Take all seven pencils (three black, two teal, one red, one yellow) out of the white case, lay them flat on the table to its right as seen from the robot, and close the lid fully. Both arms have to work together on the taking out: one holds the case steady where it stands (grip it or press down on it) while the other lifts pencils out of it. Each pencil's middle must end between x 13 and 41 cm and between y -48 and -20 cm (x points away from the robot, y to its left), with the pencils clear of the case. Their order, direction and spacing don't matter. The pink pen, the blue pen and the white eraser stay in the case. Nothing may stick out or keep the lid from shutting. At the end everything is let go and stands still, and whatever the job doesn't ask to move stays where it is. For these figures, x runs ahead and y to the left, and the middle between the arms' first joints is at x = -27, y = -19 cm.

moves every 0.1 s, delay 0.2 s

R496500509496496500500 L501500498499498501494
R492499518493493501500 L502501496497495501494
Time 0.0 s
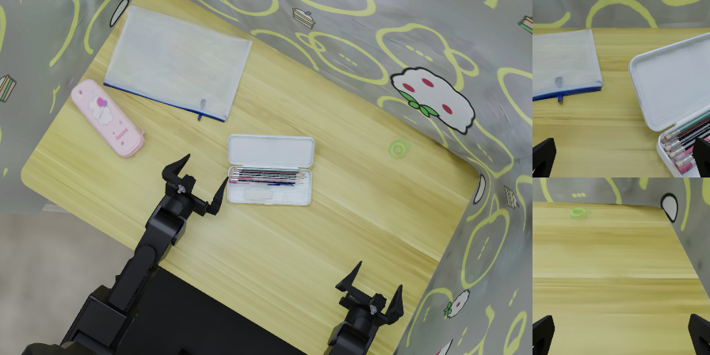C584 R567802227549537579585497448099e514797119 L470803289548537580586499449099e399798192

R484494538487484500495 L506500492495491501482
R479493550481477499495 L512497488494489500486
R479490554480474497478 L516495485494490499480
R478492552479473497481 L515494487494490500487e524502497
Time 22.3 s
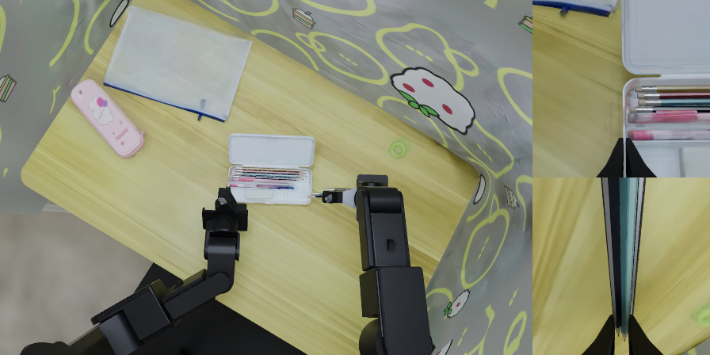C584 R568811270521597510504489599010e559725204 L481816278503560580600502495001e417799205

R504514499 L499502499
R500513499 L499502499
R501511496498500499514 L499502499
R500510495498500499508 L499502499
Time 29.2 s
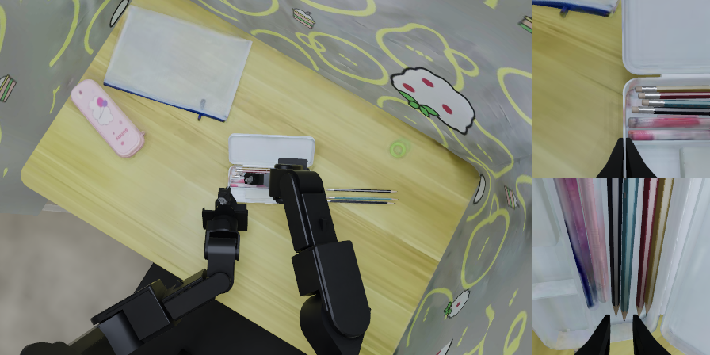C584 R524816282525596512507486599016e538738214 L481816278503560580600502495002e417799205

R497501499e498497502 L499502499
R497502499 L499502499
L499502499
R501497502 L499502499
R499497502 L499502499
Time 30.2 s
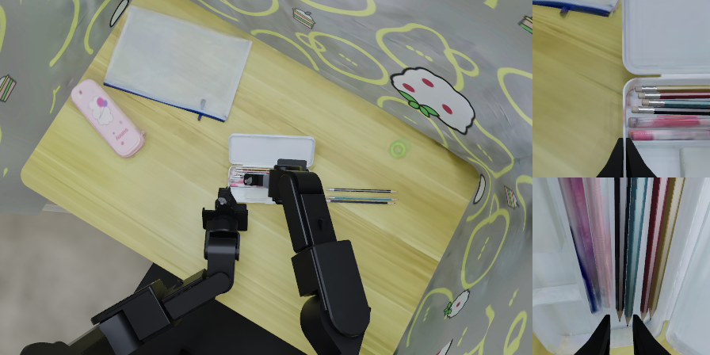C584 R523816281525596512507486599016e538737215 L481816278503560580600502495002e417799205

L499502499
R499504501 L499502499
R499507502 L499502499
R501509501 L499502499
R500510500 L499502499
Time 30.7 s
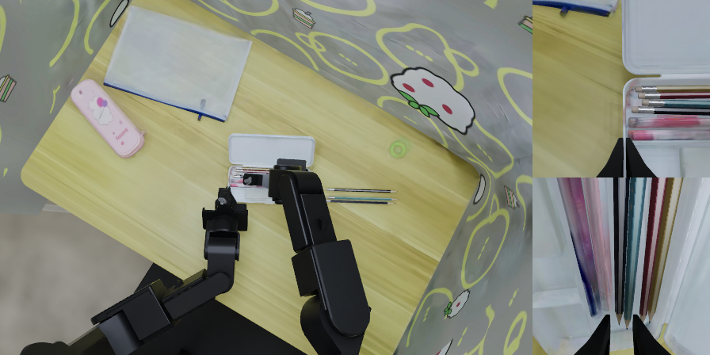C584 R523817281523597512507486599016e537737215 L481816278503560580600502495002e417799205

R501508498499500499495 L499502499
R500505497499500499495 L499502499
R500504498499500499493 L499502499
R500505497499500499495 L499502499
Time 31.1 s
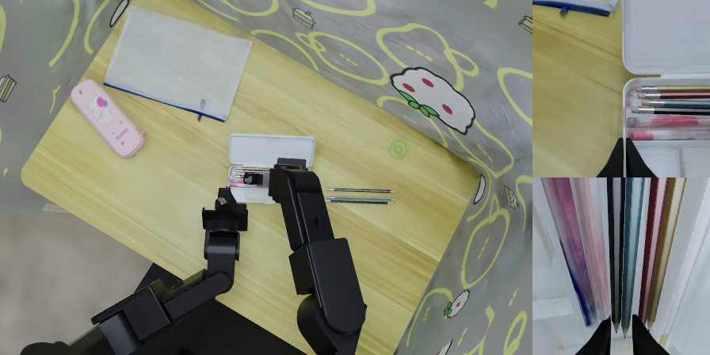C584 R523819282524596512507486599014e536737216 L481816278503560580600502495002e417799205

R500504498499500499488 L499502499
R500504498499500500489 L499502499
R500497499499501500490 L499502499
R500491500500501500490 L499502499
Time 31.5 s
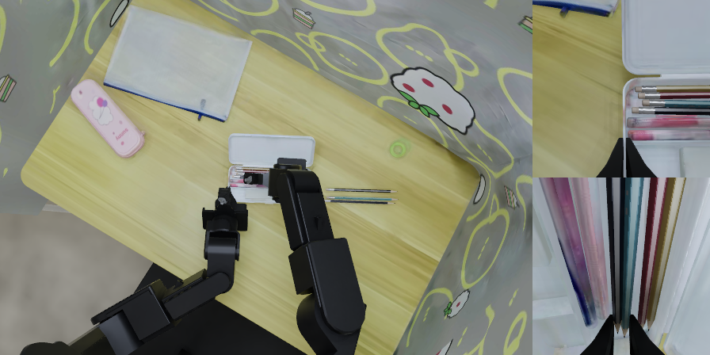C584 R523819282524596512507486599011e536737216 L481816278503560580600502495002e417799205

R499483501500500501491 L499502499
R498478503 L499502499
R502477505 L499502499
R503479505 L499502499
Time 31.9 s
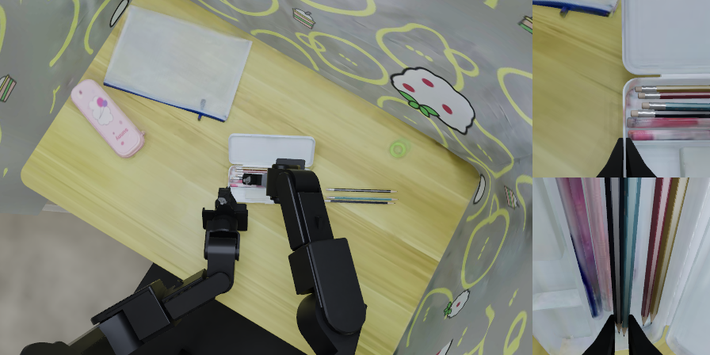C584 R523816281526596510507488599009e536736216 L481816278503560580600502495002e417799205

R501488502 L499502499
R500494502 L499502499
R500496501 L499502499
R501496501501500501495 L499502499
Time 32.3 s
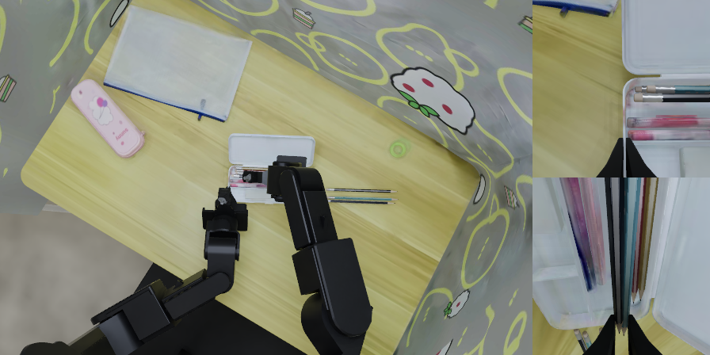C584 R523811282526596511507487599007e538735215 L481816278503560580600502495002e417799205

R501496501501500501495 L499502499
R501496501501500501495 L499502499
R501497501 L499502499
R500498501 L499502499
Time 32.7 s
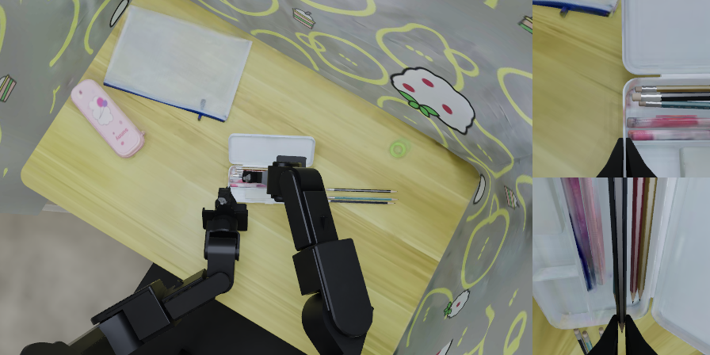C584 R523811282525596511507486599005e539735215 L481816278503560580600502495002e417799205

R500498501 L499502499
R501498501 L499502499
L499502499
L499502499
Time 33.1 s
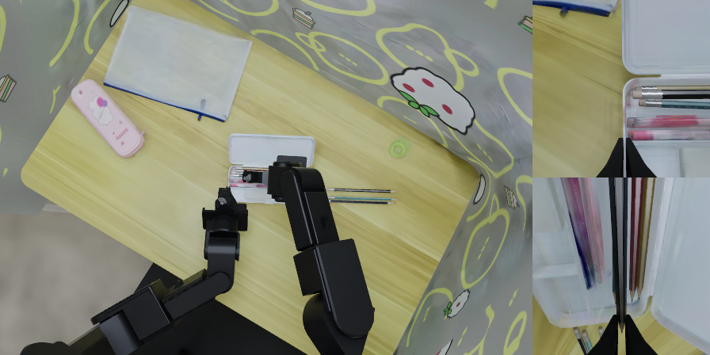C584 R523810282525596512507486599005e539735215 L481816278503560580600502495002e417799205

L499502499
L499502499
R510500496498498500495 L499502499
R521500492496496501495 L499502499
R547498484494495499495 L499502499
R565498476493494498495 L499502499
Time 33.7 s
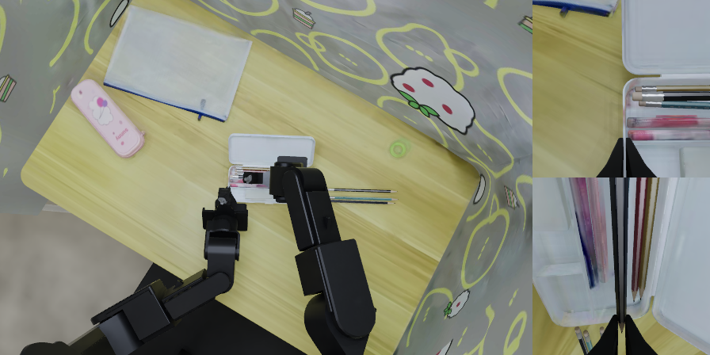C584 R524810281522597511505488599005e541734214 L481816278503560580600502495002e417799205

R572499470493496496495 L499502499
R569500468494497496495 L499502499
R561505470494498497495 L499502499
R561507469494501496495 L499502499
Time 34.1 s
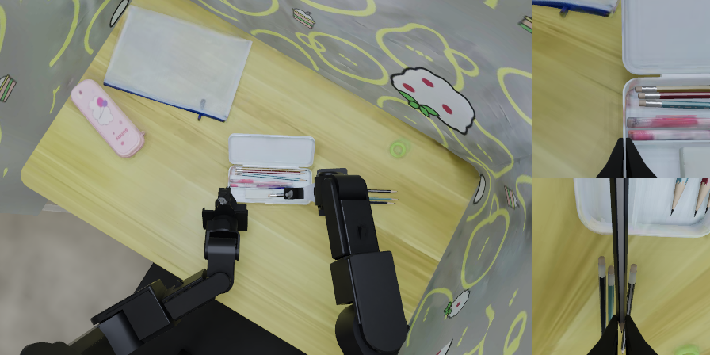C584 R548809271521598503498497600005e552728209 L481816278503560580600502495002e417799205

R554511475495504496495 L499502499
R549516480495507498495 L499502499
R534515488496507498495e489498509 L499502499
R524510494497506496495 L499502499
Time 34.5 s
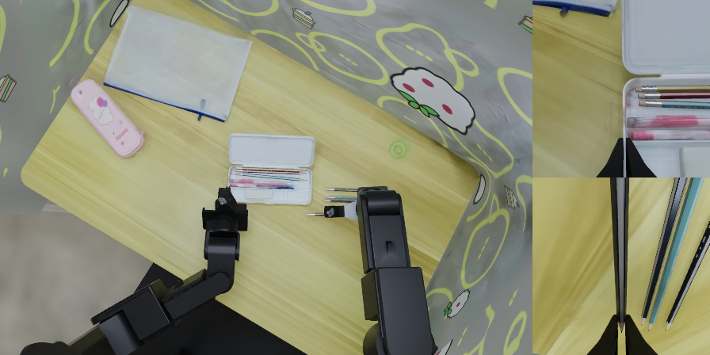C584 R569813260521598496500504600005e560724204 L481816278503560580600502495002e417799205

R509507500498502498495 L499502499
R503508503 L499502499
R502506500499500498514 L499502499
R501504499499500498513 L499502499
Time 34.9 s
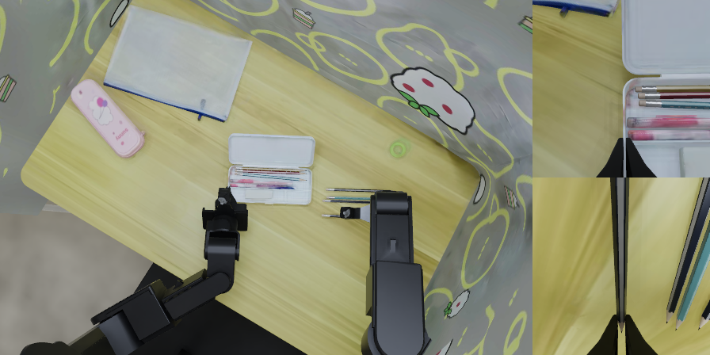C584 R576817258522597492506506600005e557724207 L481816278503560580600502495002e417799205

R500504498499500499510 L499502499
R499504498 L499502499
R499504498 L499502499
R499504498 L499502499
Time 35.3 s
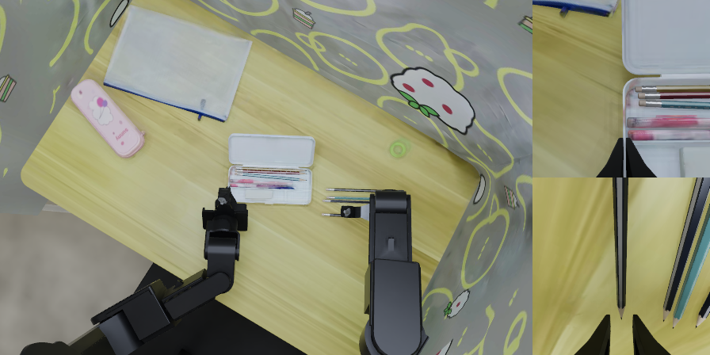C584 R577817259522597492506506600016e556724207 L481816278503560580600502495002e417799205

R499504498 L499502499
R499504499 L499502499
R499503499 L499502499
L499502499
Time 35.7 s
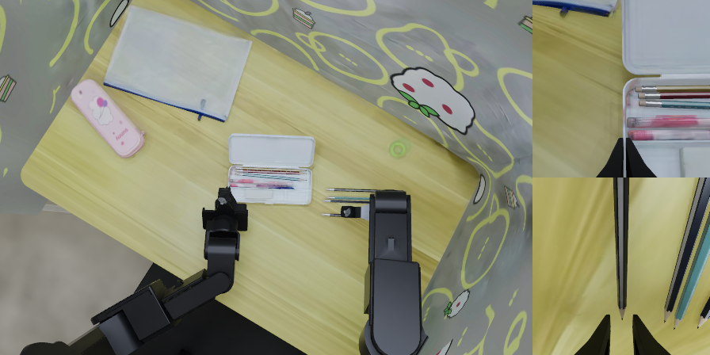C584 R577817258523597492507507600016e556725207 L481816278503560580600502495002e417799205

L499502499
L499502499
R491493504501500500500 L499502499
R482485507503500500500 L499502499
R452477520506499503495 L499502499
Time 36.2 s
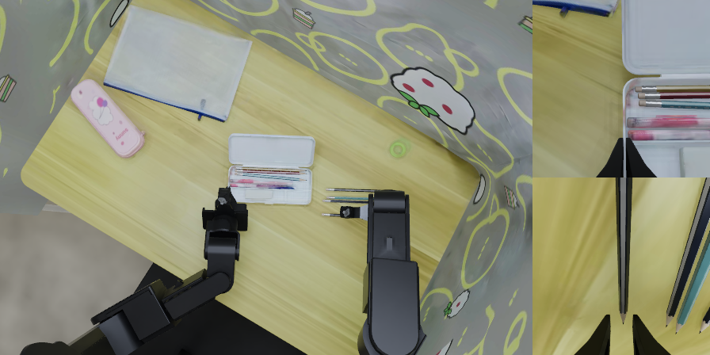C584 R577817258525596491507507600016e556725207 L481816278503560580600502495002e417799205

R439472527508499503495 L499502499
R426477533509498504500 L499502499
R418485532507497504500 L499502499
R415494532507497504500 L499502499
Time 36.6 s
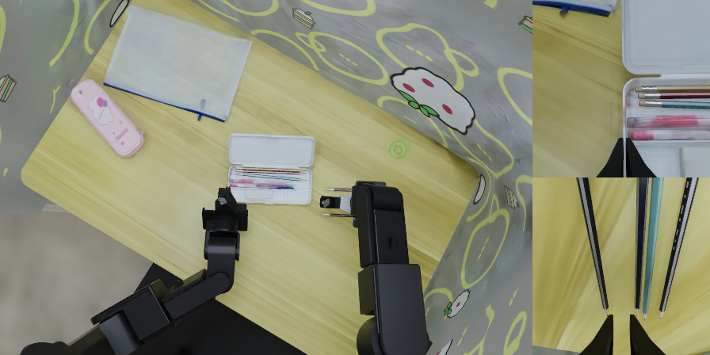C584 R563808265528596498509500600012e557726206 L481816278503560580600502495002e417799205

R419497532507498502500 L499502499
R435508524505499502500 L499502499
R447518519504499502500 L499502499
R476521509 L499502499
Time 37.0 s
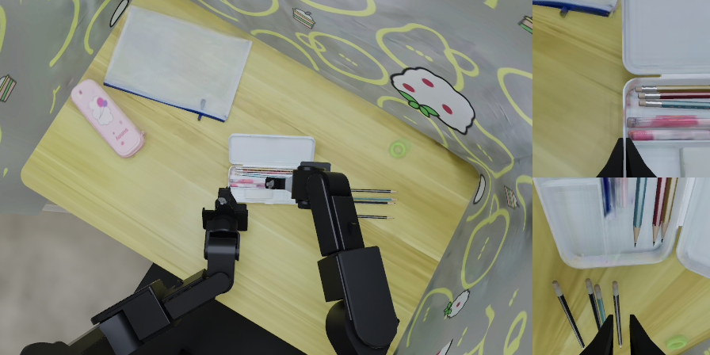C584 R532806278526596508507490599012e546730212 L481816278503560580600502495002e417799205

R494520501 L499502499
R506510500 L499502499
R506503499 L499502499
L499502499
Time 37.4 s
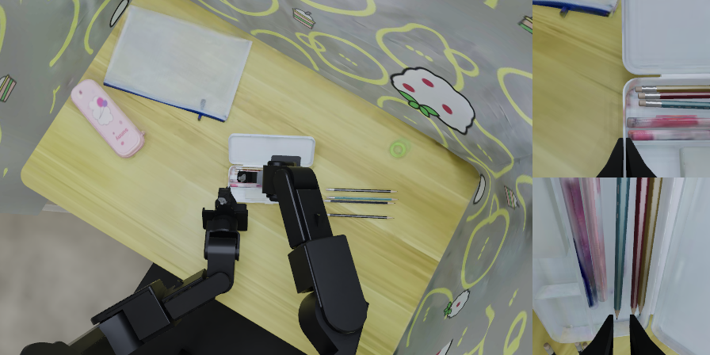C584 R521813282524596510506488599012e536733217 L481816278503560580600502495002e417799205

L499502499
L499502499
L499502499
L499502499
L499502499
R501503501 L499502499
R503506501 L499502499
R505508500 L499502499
R504509499 L499502499
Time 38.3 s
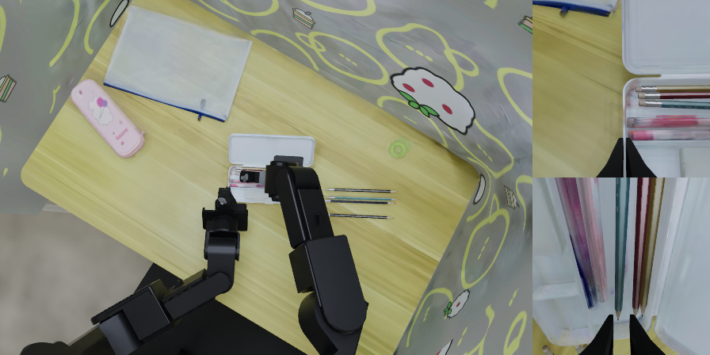C584 R521814282524597510507488599012e535734217 L481816278503560580600502495002e417799205

R502510499 L499502499
R501510499 L499502499
R500509499 L499502499
R500509498 L499502499
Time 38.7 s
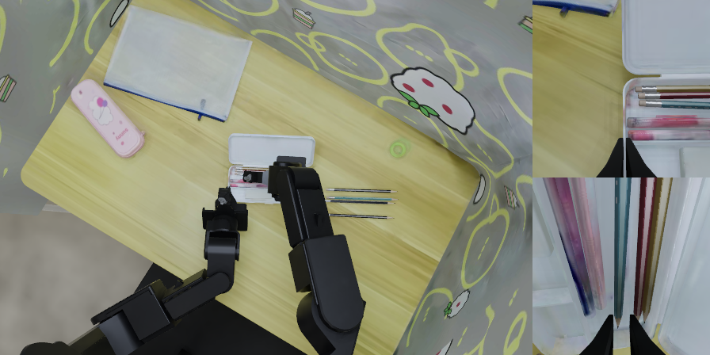C584 R523817282524596510507487599012e534734217 L481816278503560580600502495002e417799205

R500506498 L499502499
R500504498 L499502499
R500504498499500500488 L499502499
R500504498499500500488 L499502499
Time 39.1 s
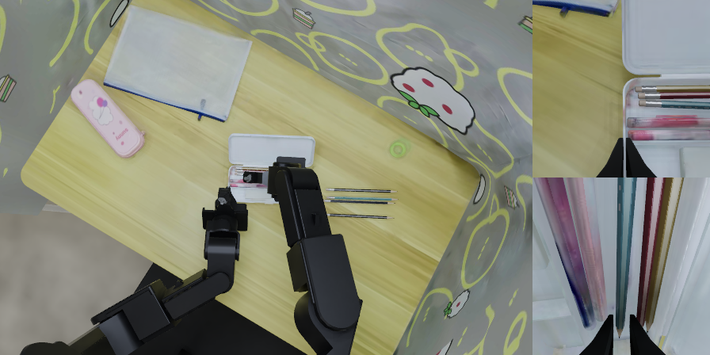C584 R523819282524596511507487599012e533734218 L481816278503560580600502495002e417799205

R500504498500500499495 L499502499
R500504497500500499495 L499502499
R500497499499500500495 L499502499
R499490500 L499502499
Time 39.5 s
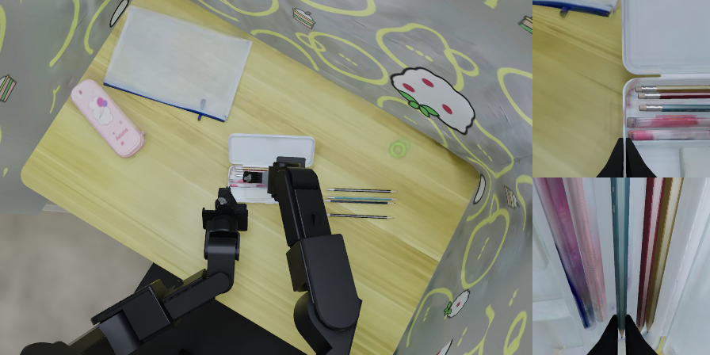C584 R523819283525596511507487599005e533734218 L481816278503560580600502495001e417799205

R501482502 L499502499
R501475505 L499502499
R502473507 L499502499
R504475507 L499502499
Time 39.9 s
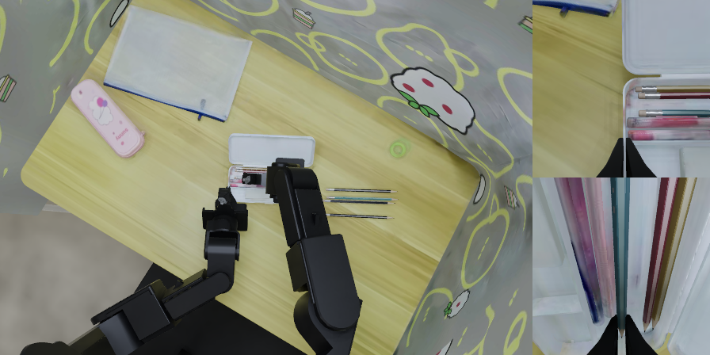C584 R522817281525596508507490599005e533734218 L481816278503560580600502495002e417799205

R503484505 L499502499
R502490505 L499502499
R503491504 L499502499
R503491504 L499502499
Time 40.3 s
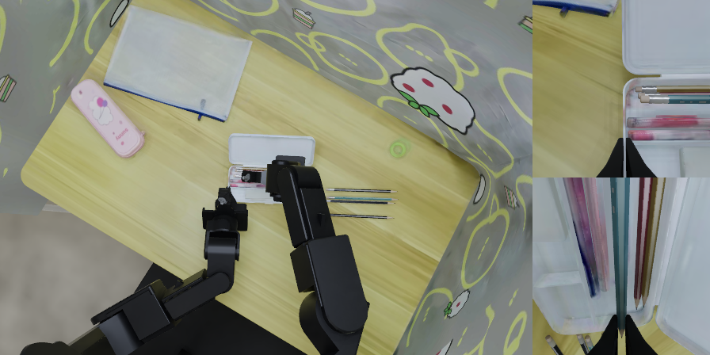C584 R522812282525596508507489599005e536733217 L481816278503560580600502495002e417799205

R503491505 L499502499
R503491505 L499502499
R503493504 L499502499
R502496501 L499502499
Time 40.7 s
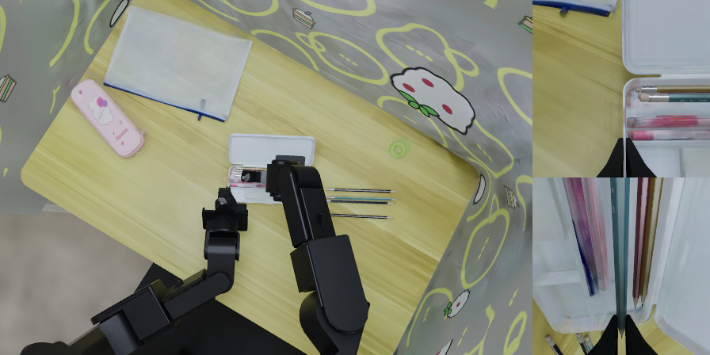C584 R522811282525596509507489599005e536732217 L481816278503560580600502495002e417799205

L499502499
L499502499
L499502499
L499502499
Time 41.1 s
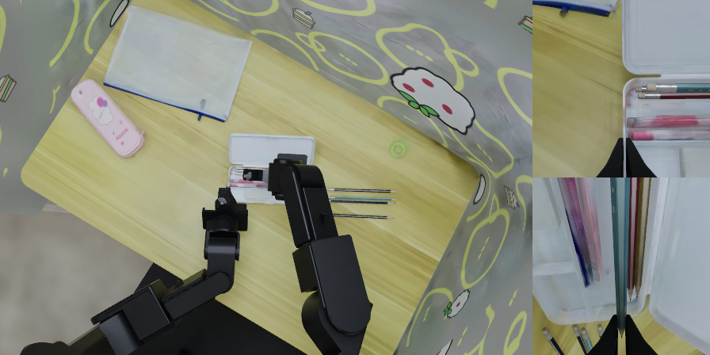C584 R523810283525596510507488599005e537732217 L481816278503560580600502495002e417799205

R507499490498499500495 L499502499
R514498479495498501495 L499502499
R533503458491498501495 L499502499
R545507442487499501495 L499502499
R542517443486500502495 L499502499
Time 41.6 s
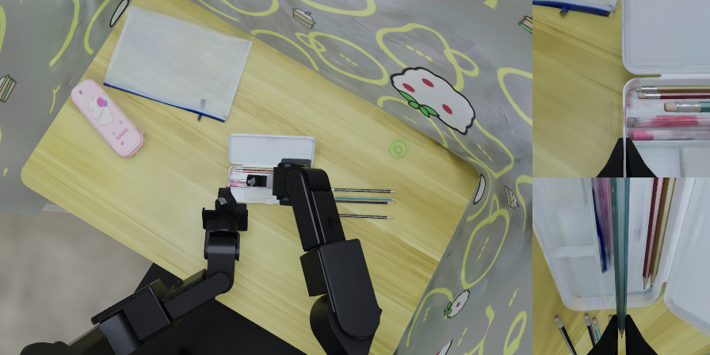C584 R527808277524597505506493600005e543732214 L481816278503560580600502495002e417799205

R534522452488500501495 L499502499
R515519471492500500495 L499502499
R508519481494500499495e501500499 L499502499
R503517490496500499495e496498504 L499502499
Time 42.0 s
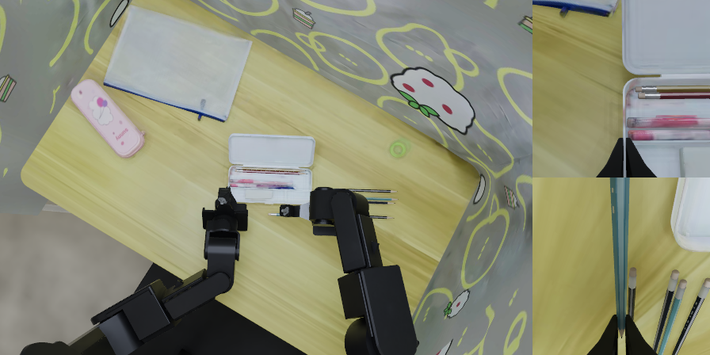C584 R543812258522597489507509599005e557735203 L481816278503560580600502495002e417799205

R506513495498500497495 L499502499
R505504501500501498514 L499502499
R501501501500500499513 L499502499
R501501501500500499510 L499502499
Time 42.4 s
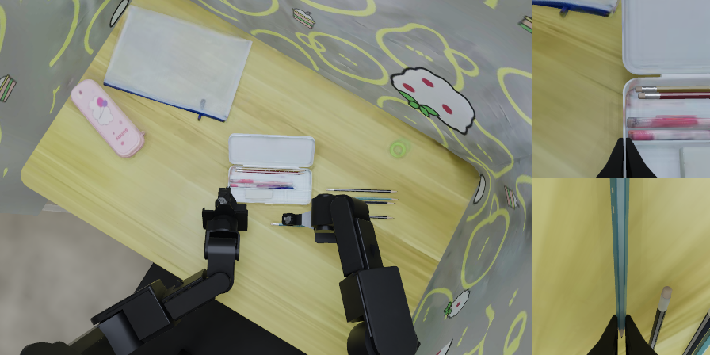C584 R544818253522596485506514599006e557735203 L481816278503560580600502495002e417799205

Re497495504 L499502499
Re497495504 L499502499
R502500500 L499502499
R500500501 L499502499
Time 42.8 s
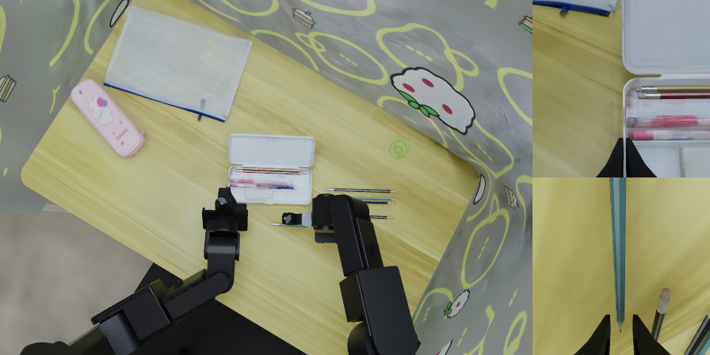C584 R544818254522597485506514599016e557735203 L481816278503560580600502495002e417799205

L499502499
R498501500 L499502499
L499502499
L499502499
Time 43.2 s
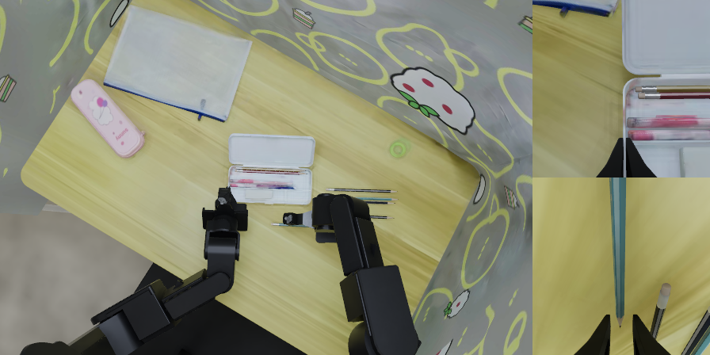C584 R545818254523596485506514599016e557734204 L481816278503560580600502495002e417799205

L499502499
L499502499
L499502499
L499502499
L499502499
R496491507502500500500 L499502499
R491483513505500500500 L499502499
R479473532511499499495 L499502499
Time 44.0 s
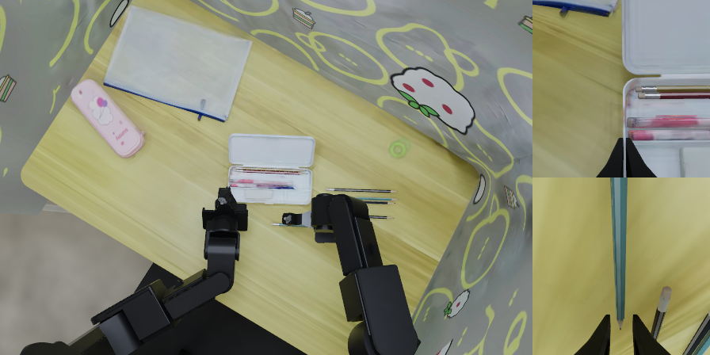C584 R544818254523596485506514599016e556734204 L481816278503560580600502495002e417799205

R465468545514499499495 L499502499
R454474555515498500500 L499502499
R452483558515497500500 L499502499
R466505544511500500500 L499502499
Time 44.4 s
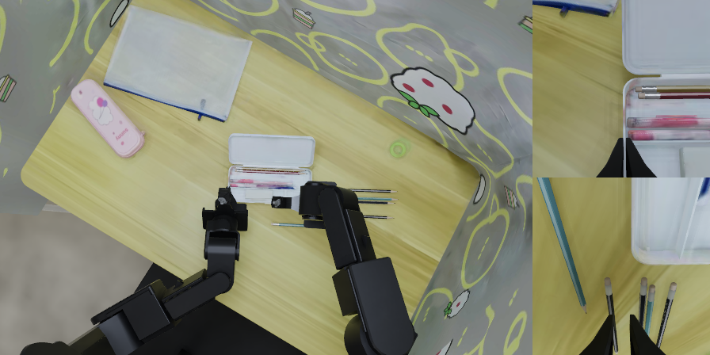C584 R536808267525597499508499600012e552730208 L481816278503560580600502495002e417799205

R479519533508502499500 L499502499
R495524515503503499500 L499502499
R504526500499503499500 L499502499
R506519495 L499502499
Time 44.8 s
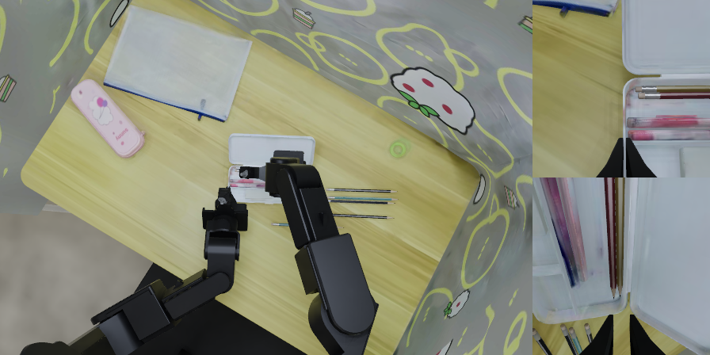C584 R521808286523596517505481598012e538728217 L481816278503560580600502495002e417799205

R506511494 L499502499
R502505497 L499502499
R501505497 L499502499
R501505497 L499502499
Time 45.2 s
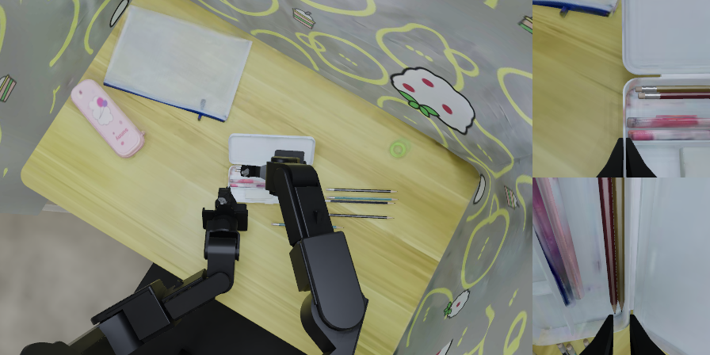C584 R522812286524596516507482598012e534730219 L481816278503560580600502495002e417799205

R501505497 L499502499
R501505497 L499502499
R500504497 L499502499
R501502499 L499502499
L499502499
L499502499
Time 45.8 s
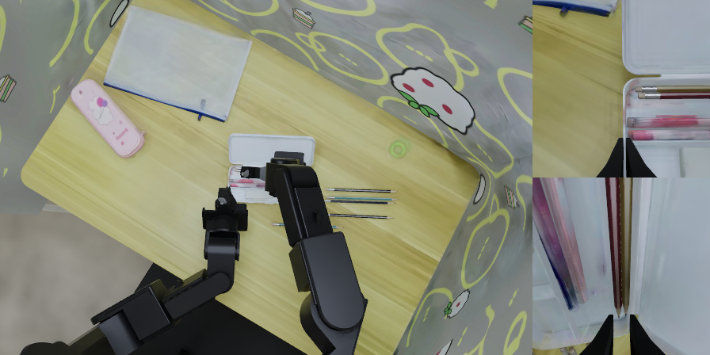C584 R522813286524596515507482598012e534731218 L481816278503560580600502495002e417799205

L499502499
L499502499
R499503500 L499502499
R498507500 L499502499
R497510499 L499502499
R496511499 L499502499
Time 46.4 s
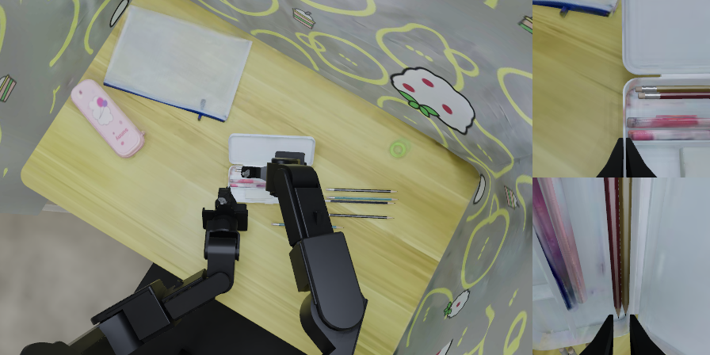C584 R522814286524596516507482598012e534731218 L481816278503560580600502495002e417799205

R497510499 L499502499
R499509500 L499502499
R499506500 L499502499
R499504499 L499502499
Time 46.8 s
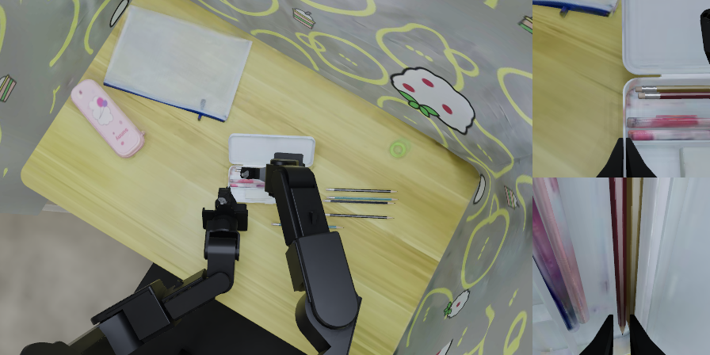C584 R521818286524596516507482598012e532732219 L481816278503560580600502495002e417799205

R499504497 L499502499
R499504496 L499502499
R498504494 L499502499
R499504492 L499502499
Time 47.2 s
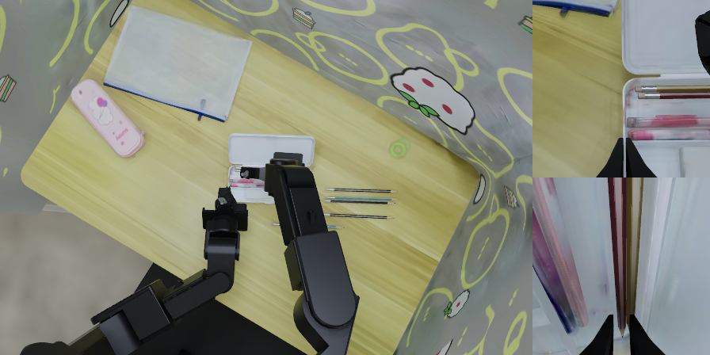C584 R521818286525596516507482598011e531732219 L481816278503560580600502495002e417799205

R499504489 L499502499
R498505489 L499502499
R497505489 L499502499
R496505488 L499502499
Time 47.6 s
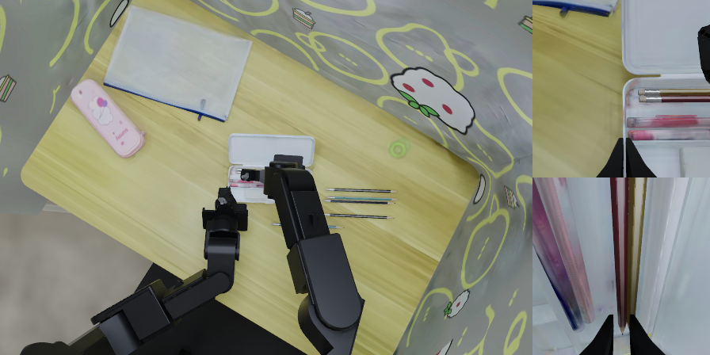C584 R522818284527595516507481598011e534733218 L481816278503560580600502495001e417799205

R497497491498499502500 L499502499
R497489494497499502500 L499502499
R498486502496499502506 L499502499
R499485511497499502506 L499502499
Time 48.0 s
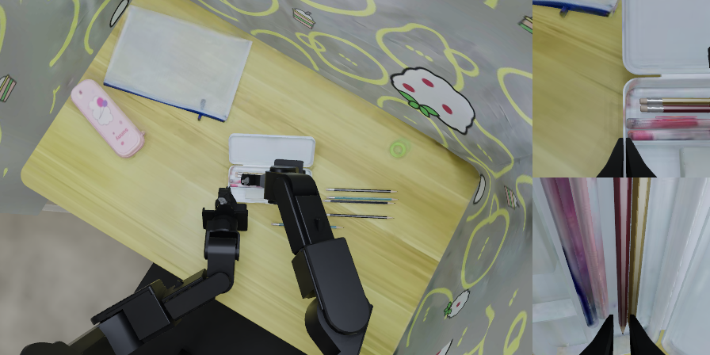C584 R522818281527595514507483598011e537734216 L481816278503560580600502495001e417799205

R501484517 L499502499
R502485516 L499502499
R505494507 L499502499
R505500502 L499502499
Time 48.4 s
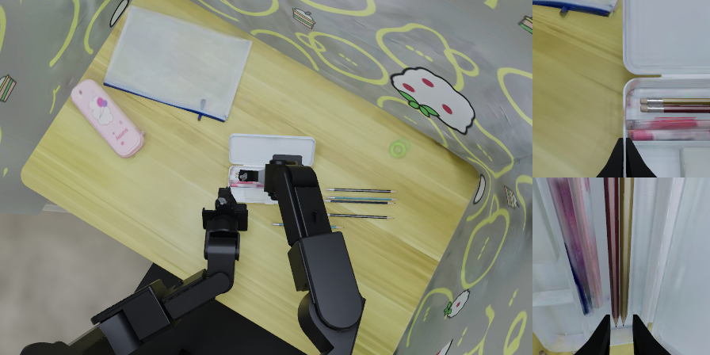C584 R520814284522597511506488599016e533731219 L481816278503560580600502495001e417799205

R502503500 L499502499
R501503499 L499502499
R500506498 L499502499
R499508498 L499502499
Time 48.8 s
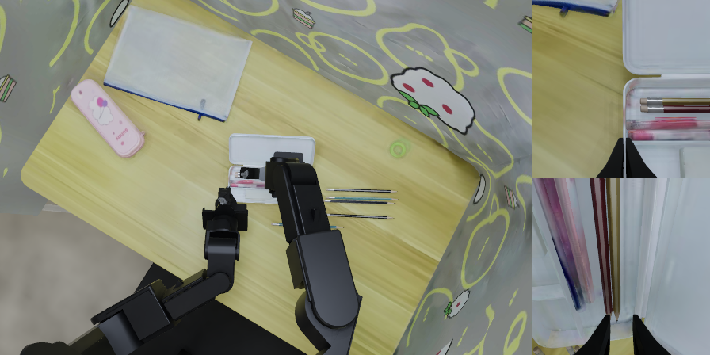C584 R521814284524597511507487599016e532730219 L481816278503560580600502495001e417799205

R500506498 L499502499
R500502499 L499502499
L499502499
L499502499
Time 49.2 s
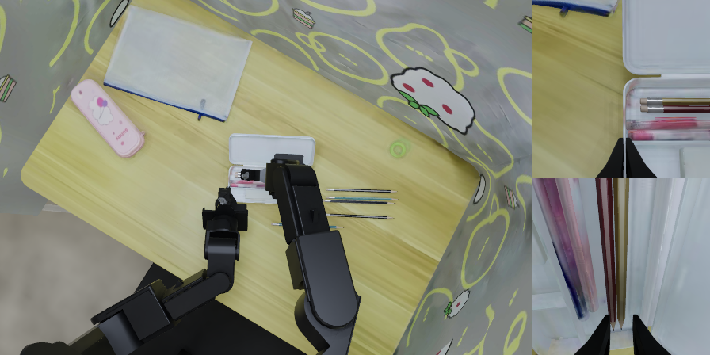C584 R521816284524597511507487599016e531731219 L481816278503560580600502495001e417799205

L499502499
L499502499
L499502499
L499502499
L499502499
R501503499 L499502499
R503507497 L499502499
R504510497 L499502499
R502512496 L499502499
R503507497499501499495 L499502499
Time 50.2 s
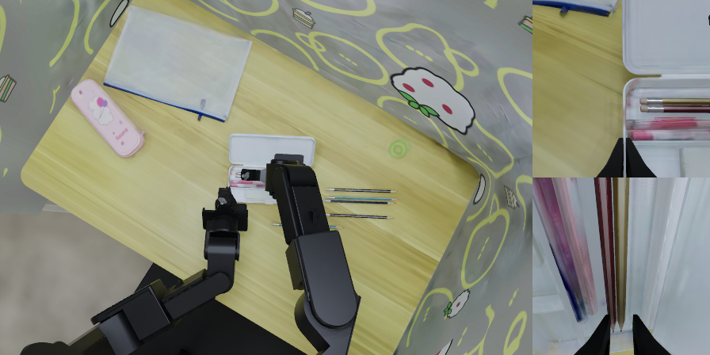C584 R521817284524596511506487599016e531731219 L481816278503560580600502495001e417799205

R502504498499501499495 L499502499
R502504498499501500493 L499502499
R502504498499501500495 L499502499
R503504497499500500488 L499502499
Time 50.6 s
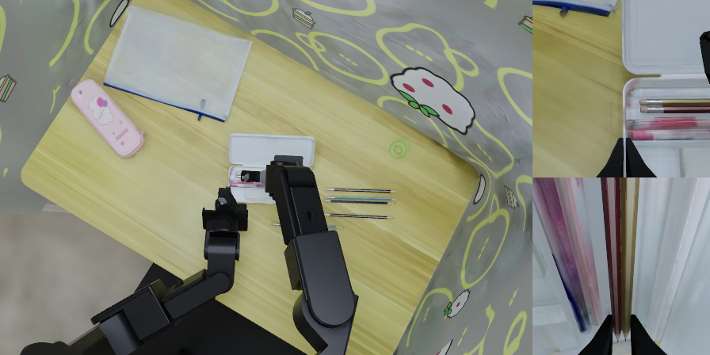C584 R522819283524596511506487599012e530732219 L481816278503560580600502495002e417799205

R503504497499500500488 L499502499
R503497498499500500489 L499502499
R503491500 L499502499
R502482501500501500491 L499502499
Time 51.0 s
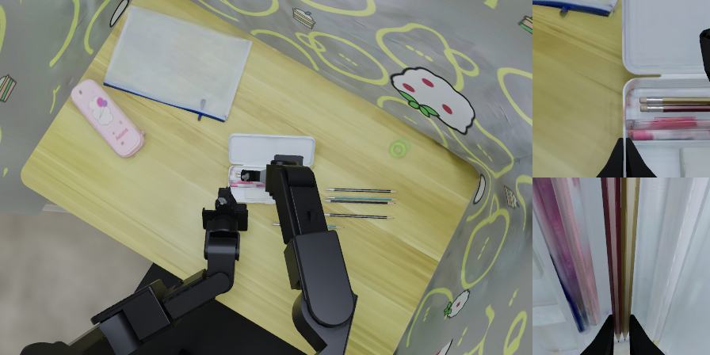C584 R522819283524596511506487599010e530732219 L481816278503560580600502495002e417799205

R502475504501501500491 L499502499
R504475506502500501491 L499502499
R505479505 L499502499
R503487502 L499502499
